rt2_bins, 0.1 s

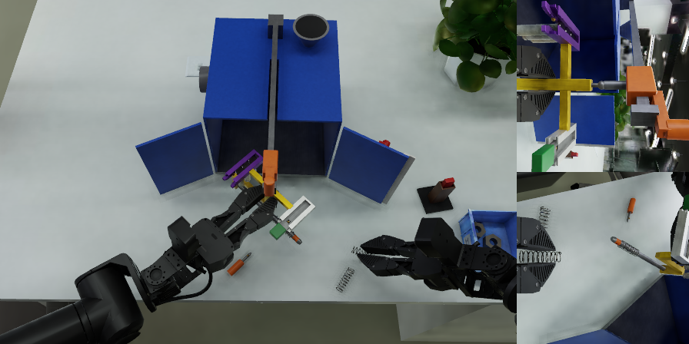R 404 -193 57, 30 62 -73, 90 -43 1, 15. L 492 -2 136, 70 -71 -7, -71 -70 -1, 14. Camera 159 4 871, 46 2 -89, 1 -100 -1

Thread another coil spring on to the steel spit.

0 124 144 127 128 129 106 255 128 128 128 128 128 128 255
